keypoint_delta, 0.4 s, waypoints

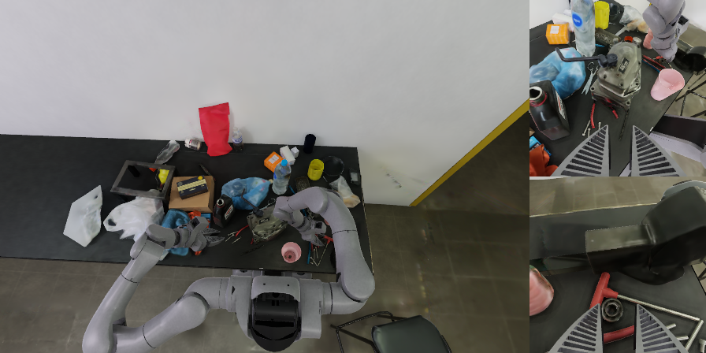R 294 1473 428, 56 82 -12, -22 1 -98, 41. L -200 1194 364, 52 81 27, 60 -12 -79, 26. Camera 1524, 0 88 48, 100 0 0

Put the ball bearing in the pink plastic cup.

R495506497501499503501498494 L500500500503499497497500504
